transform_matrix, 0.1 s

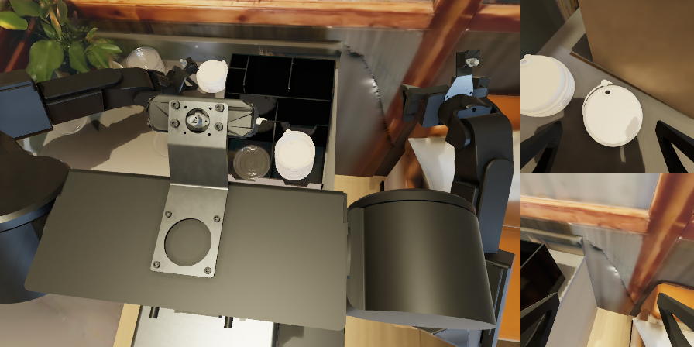R 509 -332 216, 87 23 -43, 25 -97 0, 99. L 545 176 67, 35 -57 -74, -86 -51 -1, 94. Base. Camera 56 -84 773, 39 11 -92, 12 -99 -7
right matrix: 0.419 0.252 0.872 0.509 0.110 -0.968 0.227 -0.332 0.901 0.001 -0.433 0.216; gripper: 0.099
left matrix: 0.376 -0.857 0.351 0.545 -0.640 -0.514 -0.571 0.176 0.671 -0.010 -0.742 0.067; gripper: 0.094
base: 0.000 0.000 0.000

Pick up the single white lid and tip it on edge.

right matrix: 0.419 0.252 0.873 0.509 0.110 -0.968 0.227 -0.331 0.902 0.001 -0.433 0.215
left matrix: 0.375 -0.857 0.353 0.547 -0.639 -0.515 -0.572 0.175 0.672 -0.011 -0.740 0.063
base: 0.000 0.000 -0.001
